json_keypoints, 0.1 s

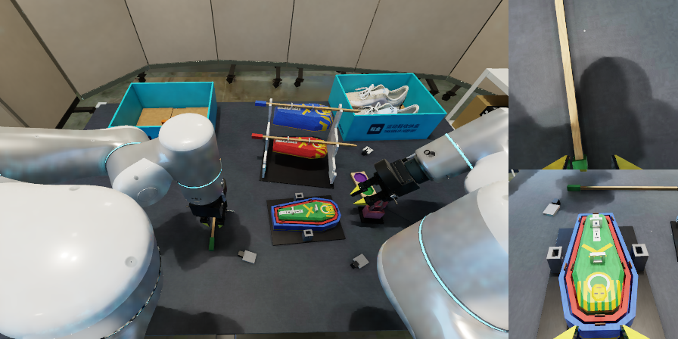R 502 -287 116, -5 70 -72, 100 6 -1, 29. L 446 149 74, 2 1 -100, -14 -99 -1, 30. Camera 141 35 736, 61 -2 -79, -3 -100 0
{"right": {"points": [507.6, -370.7, 202.2, 477.6, -288.6, 116.4, 526.4, -285.7, 116.0]}, "left": {"points": [442.7, 148.3, 193.6, 442.1, 124.3, 73.4, 449.0, 173.6, 73.8]}}

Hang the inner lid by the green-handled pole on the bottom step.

{"right": {"points": [508.7, -371.6, 202.8, 478.3, -289.7, 116.8, 528.1, -286.8, 116.5]}, "left": {"points": [404.4, 161.0, 179.0, 404.7, 136.3, 59.0, 405.3, 186.3, 59.1]}}
